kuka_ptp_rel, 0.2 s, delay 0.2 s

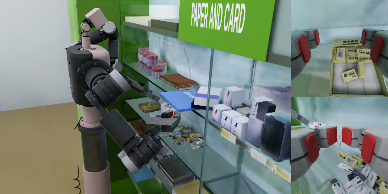R joints 126 -55 -1 84 -97 -34 -39, 484 -53 109, 73 68 -9, 69 -72 9, 12. L joints 159 -106 56 109 -44 -69 32, 529 346 79, 82 8 -57, 1 -99 -11, 106. Camera -225 -1331 744, 35 87 -34, 93 -38 0

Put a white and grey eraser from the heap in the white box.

R: PTP_REL {A1 7.45, A2 -6.09, A3 -2.86, A4 -3.41, A5 9.14, A6 8.86, A7 -2.19}
R: GRIP(11.4)
L: GRIP(105.4)
